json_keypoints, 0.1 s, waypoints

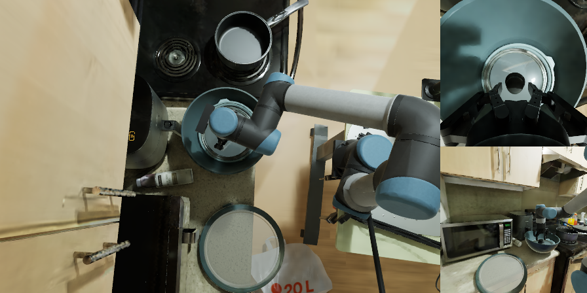R 467 -33 102, -4 -11 -99, -29 -95 12, 63. Camera 459 216 1325, 2 -16 -99, -99 -11 0
{"arm": {"points": [472.4, -19.9, 220.8, 479.1, 6.4, 96.8, 455.1, -72.2, 106.4]}}

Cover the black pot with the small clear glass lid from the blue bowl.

{"arm": {"points": [471.7, -20.6, 210.2, 476.6, -2.2, 87.1, 457.1, -65.7, 95.0]}}
